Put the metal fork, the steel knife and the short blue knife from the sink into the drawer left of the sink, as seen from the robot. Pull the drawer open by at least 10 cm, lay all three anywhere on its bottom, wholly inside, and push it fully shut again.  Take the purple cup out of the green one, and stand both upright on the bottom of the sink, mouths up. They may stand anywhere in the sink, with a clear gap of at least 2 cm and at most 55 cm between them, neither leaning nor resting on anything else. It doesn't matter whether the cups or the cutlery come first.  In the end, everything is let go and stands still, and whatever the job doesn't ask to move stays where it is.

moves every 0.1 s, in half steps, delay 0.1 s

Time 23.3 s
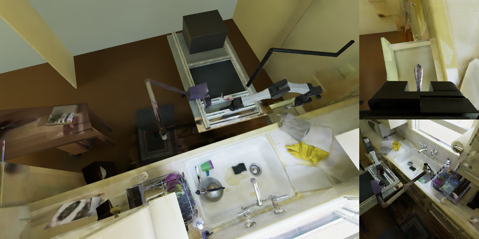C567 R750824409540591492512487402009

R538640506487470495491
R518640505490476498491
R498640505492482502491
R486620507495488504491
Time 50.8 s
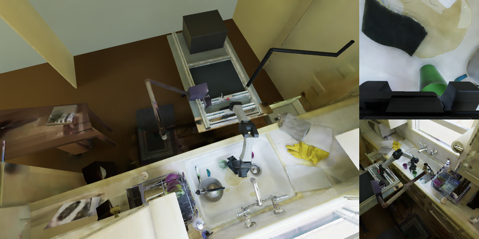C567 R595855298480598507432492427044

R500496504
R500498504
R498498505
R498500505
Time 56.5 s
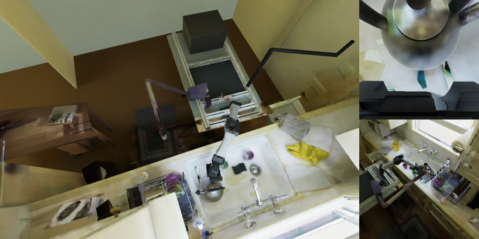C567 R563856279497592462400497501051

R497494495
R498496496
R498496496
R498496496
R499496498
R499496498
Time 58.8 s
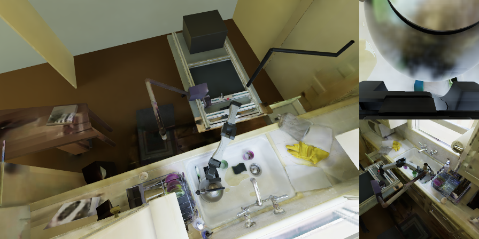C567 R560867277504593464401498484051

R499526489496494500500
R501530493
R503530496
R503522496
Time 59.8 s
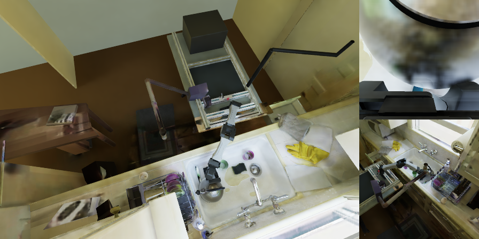C567 R560870275504592462402497483051

R504516503502496499495
R504516503502496499491
R507516505501498497491
R507516505502498499495
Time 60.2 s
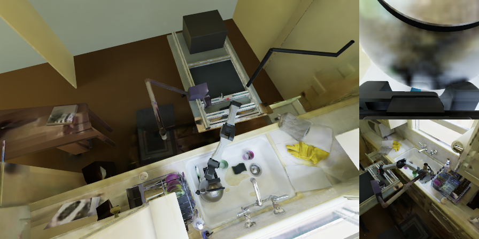C567 R559870275504592461402497482039

R511516508503498496491
R512516512505498497491
R512516512505500497491
R513514514505500497491
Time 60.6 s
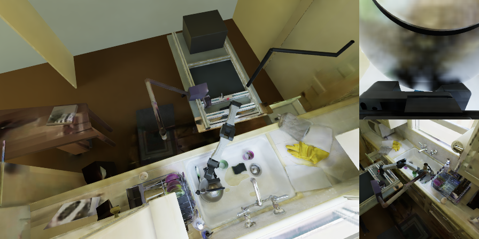C567 R558870274504591459402496482026

R513514514505500497495
R513514514505500497491
R511514514505500497495
R511514514505500497495
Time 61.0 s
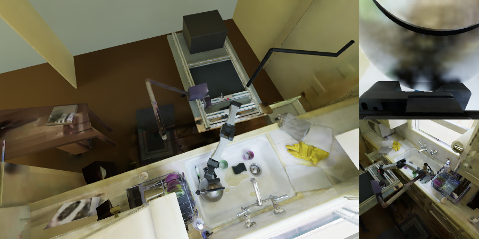C567 R558870274504591459402496482024

R511514514505500497495
R511514514505500497505
R511514514505500497500
R511514514505500497500
R511514514505500497500
R513514514505500497500
R511514514505500497500
R511514514505500497500
R505464497498500501500
R498414481491500504500
R501398488493500504500
R504384494495500503500
R507356505495500503500
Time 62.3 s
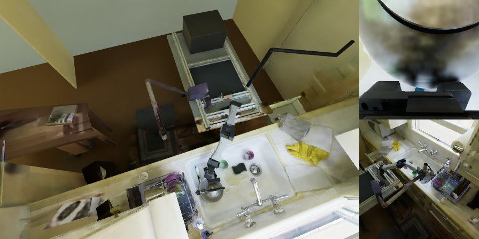C567 R559868275505592460402497481024

R511338514493500504500
R522314523495496503500
R532298524495492503500
R542292522493486504500
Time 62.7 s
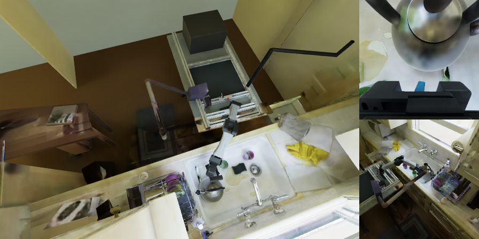C567 R561855279506593463402499481024

R553292518491480504500
R577314529491478504500
R596336542493476504500
R623378565495476503500
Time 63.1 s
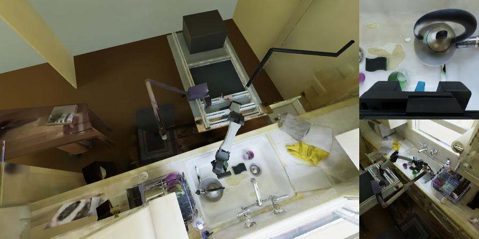C567 R567828283510593464404500473024

R641412580496478502500
R653438590496480502500
R655450594496484500500
R652452597494488501500
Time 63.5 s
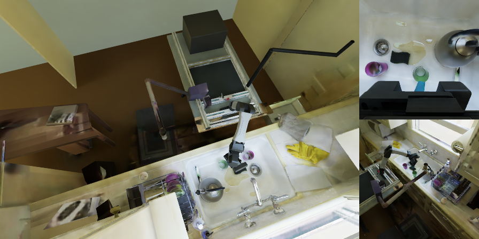C567 R593817296516593467410500457024

R646454598495492503500
R642456600495494503500
R639460599495496503500
R638464600496498502500
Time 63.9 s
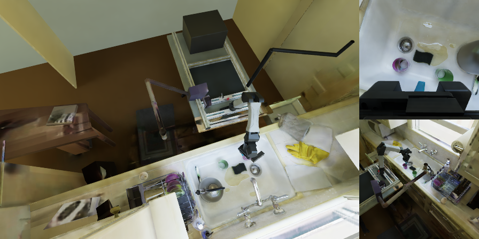C567 R620814311521593469417500445024

R637466598496500502500
R635470599496500500500
R632472598494502501500
R629472600494502501500
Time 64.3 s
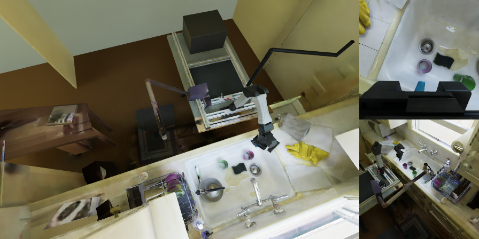C567 R646812326524593472424500435024

R626472599493502499500
R622474601493498499500
R622472599492496497500
R622470599492490497500
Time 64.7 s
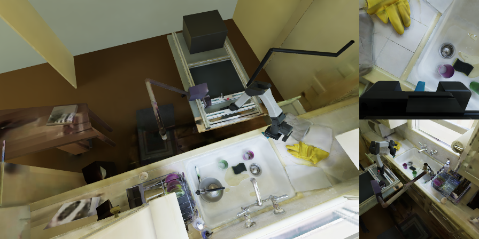C567 R667811341525593475431499428024

R627470596491488495500
R622474601492482497500
R618476605492478497500
R613476609492472497500
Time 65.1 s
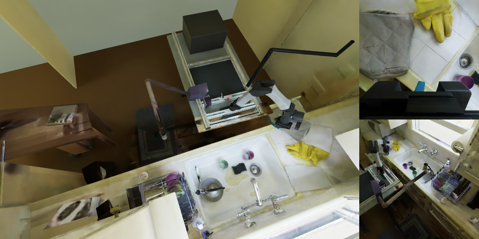C567 R690810359530593477444498417024

R611476613492468497500
R610476616492464497500
R609476618489462496500
R607476619489458496500
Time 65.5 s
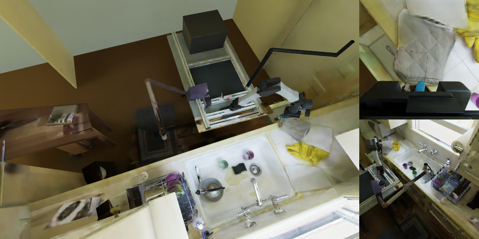C567 R713811383534593484468496405024

R607474619489454496500
R611478617491452495500
R612484615491450495500
R602514599497452495500
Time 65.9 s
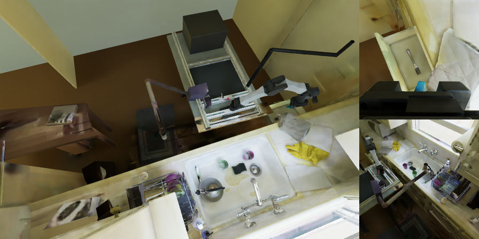C567 R730811402537593491491493401024

R596542587502454495500
R573584554508462498500
R560614531513468498500
R546632511518474500500
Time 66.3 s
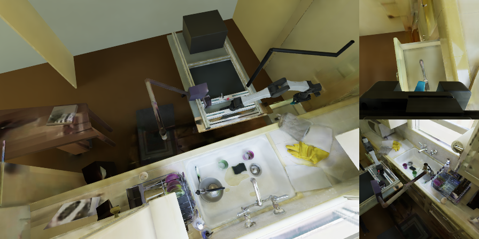C567 R749825418539592502518494402024

R538636504520476499500
R525628492517484498500
R514616489512490497500
R504590494507494496500
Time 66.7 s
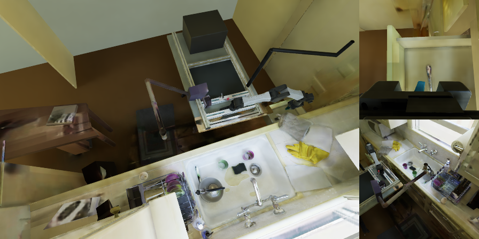C567 R754853418538591514528503404024

R490578498
R479564497
R475556494499500507500
R477540494499500507500
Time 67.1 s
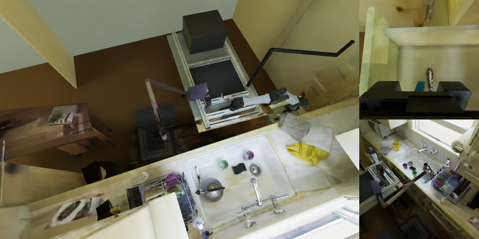C567 R755867418540590518531505405024

R482528495
R487510495
R489502496
R491496495499502503514
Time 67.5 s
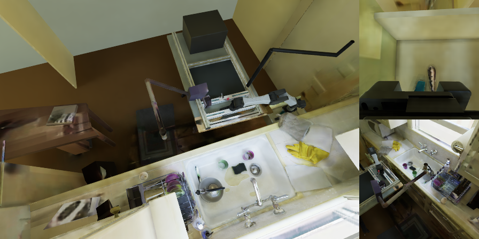C567 R753873418539590518531505405024

R491496495499502503514
R491496495499502503509
R489496496
R494494496
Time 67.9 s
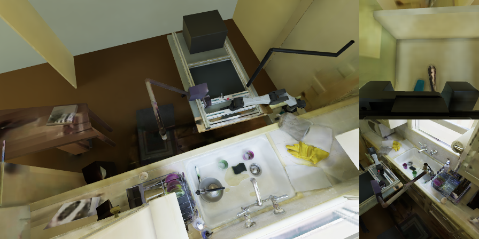C567 R752873418538591518531506405038

R500488496
R505484497
R504484500
R504484500
R504484498
R504484498
R504486498
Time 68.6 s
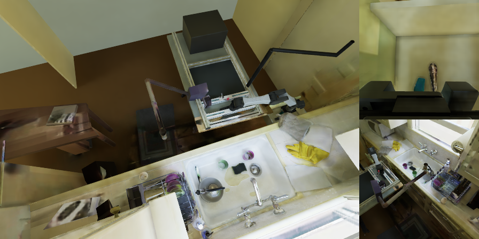C567 R751874418537591518531506405038

R506486499
R506486499
R506486499
R506486499
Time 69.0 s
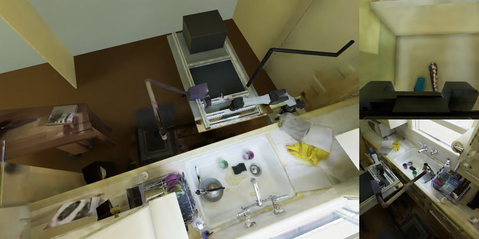C567 R751874417537591518531506405038

R509486500
R509486500
R509490500
R507492501
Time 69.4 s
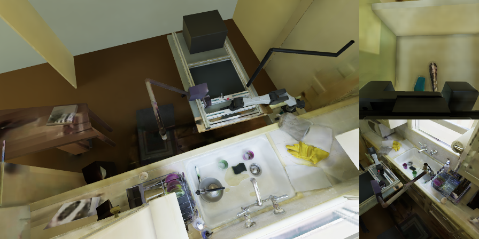C567 R751874417537591518531506405038

R505494502
R504498500
R504496500
R504498500
R504498500
R504498500
R504498500
R503498501
R503498501
R503498501
R504498500
R504498500
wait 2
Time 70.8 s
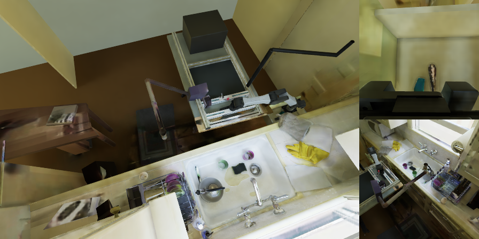C567 R752872418538591518531506405038

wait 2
R516450501501500493500
R535396503502500486500
R528368502500500487500
R516362501500500491500
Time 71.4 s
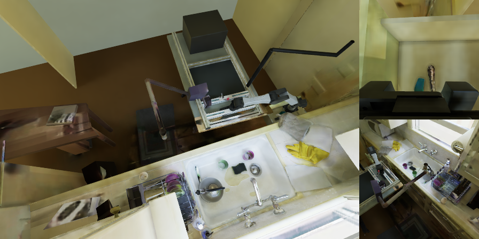C567 R754866418540590518531505405038

R494364501498502496500
R474376502495504504500
R459380502490510507500
R453376505484514508500
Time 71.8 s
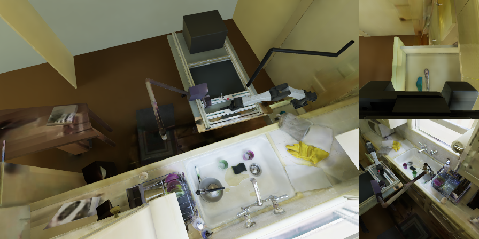C567 R755839417543589516530503405038

R451372504482520504500
R448370503481522502500
R439390474484530499500
R427412446486538498500
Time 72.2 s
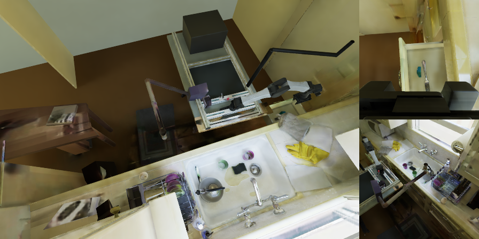C567 R747820417540592507522497403038

R402458408489548501500
R387498382495554503500
R374526359498560505505
R370532356500560504505
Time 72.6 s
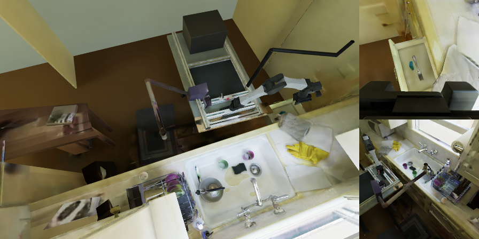C567 R733804404545589492498492400038

R370528365502556504506
R372520375503554501500
R374520379504552498505
R371522381504550500500
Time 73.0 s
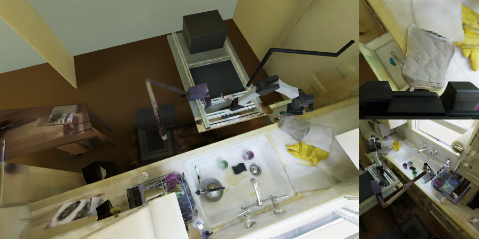C567 R713805380542588478466493406044

R364526386505546502500
R363528393505542502500
R360530404505534502500
R359530411505528502500
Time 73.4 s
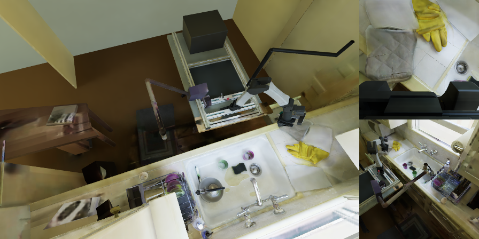C567 R695804361538587468442495418046

R356532419505520502500
R356534423506516504500
R353534431506508504500
R353534436504504505500
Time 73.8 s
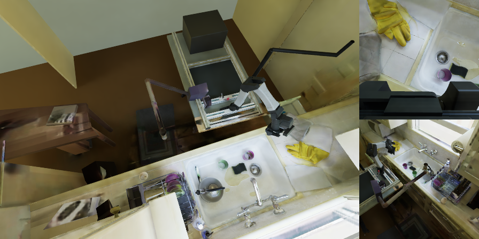C567 R667804340531585458423497436046

R354536442504498503500
R356534446504494503500
R357536448505492502500
R361536448505492502500
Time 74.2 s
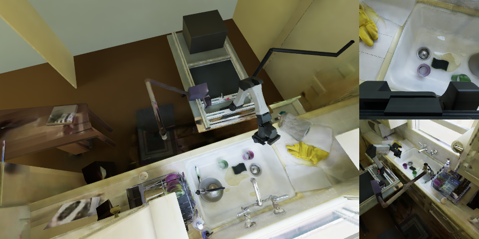C567 R641805326526585454416496446046

R366538443504492500500
R367534433504492498500
R367528427502492499500
R367526424501492497500
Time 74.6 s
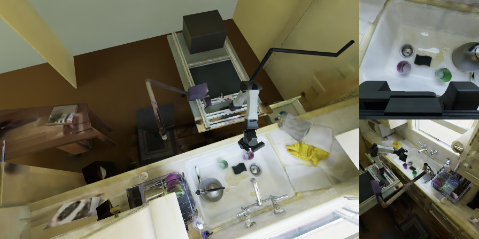C567 R615807315522585452412496453046

R368528426501492497500
R367532424500494496500
R367534424500496496500
R365536424500498496500
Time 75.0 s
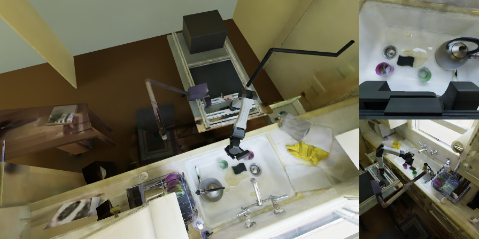C567 R589807301520584450410496457046

R367550424500500496500
R367566424500502496500
R376598433502504495500
R384622441504506494500
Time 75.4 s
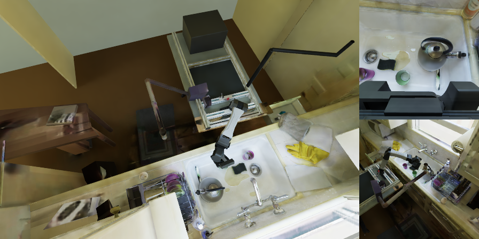C567 R567808289517583446407495463046

R401652452505506493500
R414670460505508493500
R438678473505506493500
R455676482505508493500
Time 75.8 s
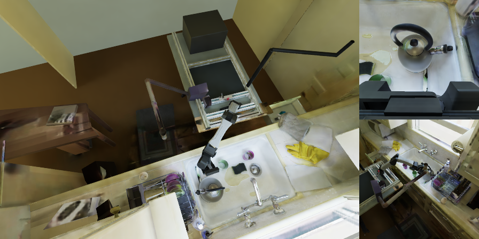C567 R547825279513582444405495470046

R473656491507506492500
R480636496507506492500
R487606502506506495500
R492586506505504496500
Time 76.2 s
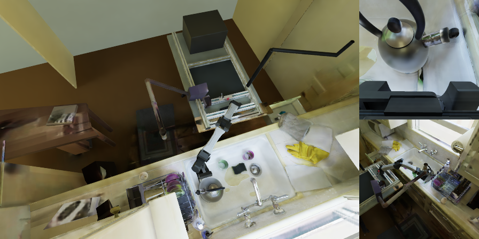C567 R539846275511582444403496474046

R498568510506502495500
R501558511506502495500
R506556513506502495500
R509558518508502494500
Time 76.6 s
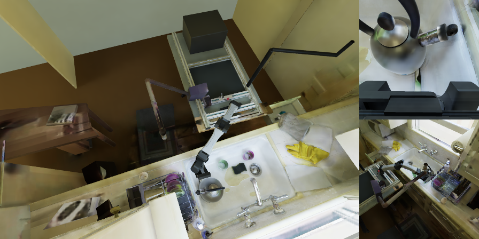C567 R538848273510581443403495475046

R509560518508500494500
R510560520510500493500
R510554520508500494500
R506536513505500496500
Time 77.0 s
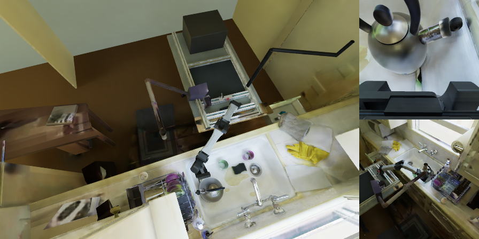C567 R538851274511582443403496476046

R503512505
hold
R504502503
R504502503
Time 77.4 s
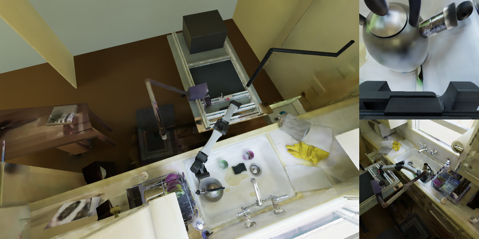C567 R538855275512583445403498476046

R504502503
R504502503
R504502503
hold
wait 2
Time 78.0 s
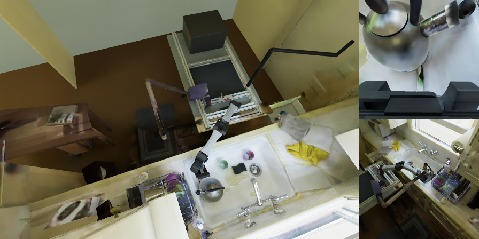C567 R539856276512583445403498476046

R498504496501506502500
R496512493504512505500
R494526487508524507500
R489540486511536508500
R496556487511530508500
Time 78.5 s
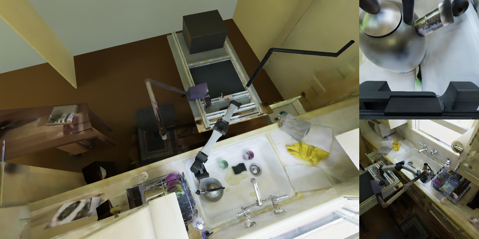C567 R537857275507583445402497482046

R503562488507522505500
R503546488504512505500
R498528487503508505500
R494516483499504507500
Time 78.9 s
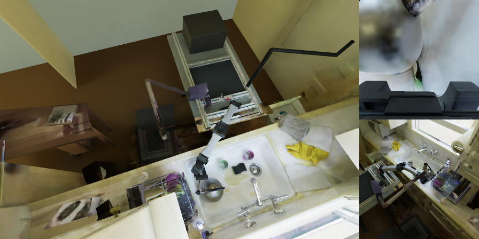C567 R538867276502586449400497492046

R494512478497502508500
R495512480496502506500
R498514483
R499514485
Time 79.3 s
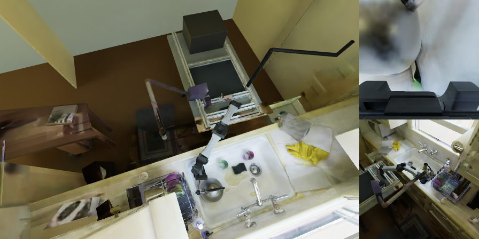C567 R537869276500586449400496493046

R500514487
R501514488
R502514490
R504514489
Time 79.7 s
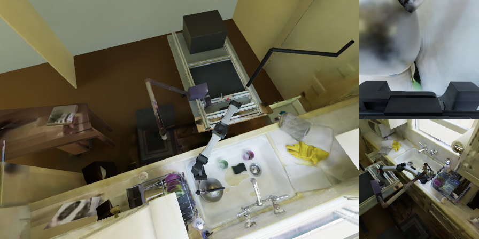C567 R537869275500586448400496493046

R505514491
R505514491502500504495
R505514493502500504495
R506514495502498504495
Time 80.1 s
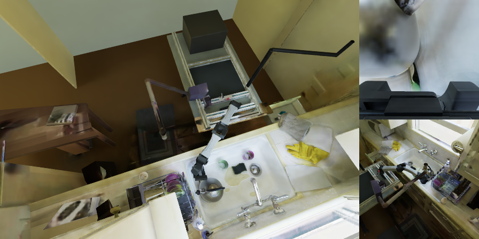C567 R536869274499585448400496494042

R504514500504498503491
R504514500503498501495
R504514500503498501491
R498514505504500503491
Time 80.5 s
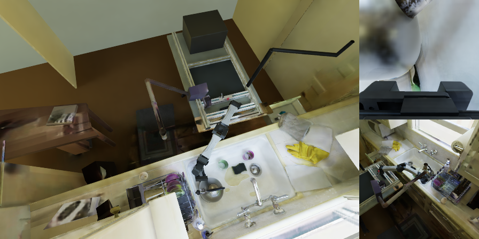C567 R537869273499585448400495494031

R503514505503498501491
R499514507504500503491
R499514507504500503495
R499514507504500503495
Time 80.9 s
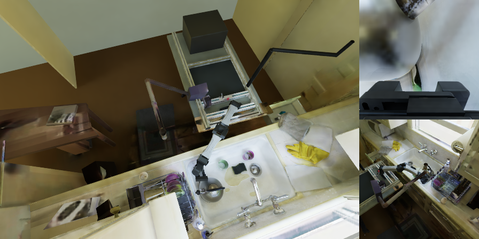C567 R537869273500585447400496494023

R499514507504500503495
R497514508504500503505
R497514508
R497514508
R497514508
R497514508
R497514508
R499514507
R499510507504508503500
R500508509504518503500
R501506511504524503500
R504506513505526502500
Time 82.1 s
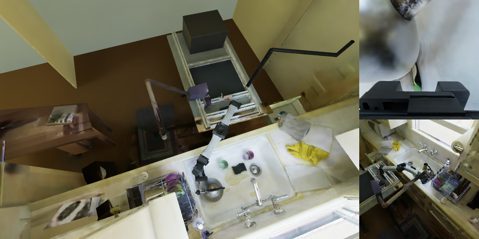C567 R537869272497584447400496498023

R497450499498518505500
R487394482492512511500
R491380486493506508500
R493366490494504505500
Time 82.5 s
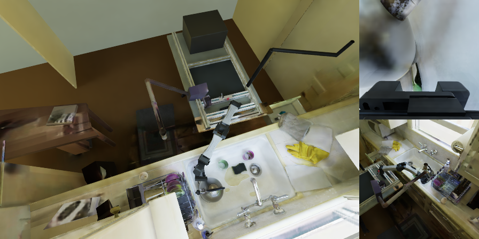C567 R537869273492585448400494506022

R500344500493504504500
R508332512493502504500
R522310523493498504500
R532294524493492504500
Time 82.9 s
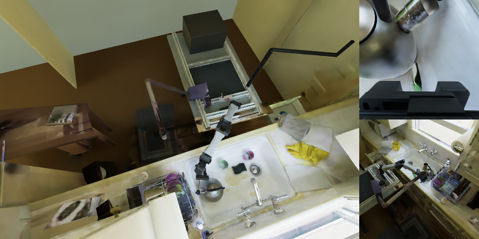C567 R539856276492586450400494507022

R544284521493486504500
R550282516491480504500
R575308526491474504500
R596334538490472503500
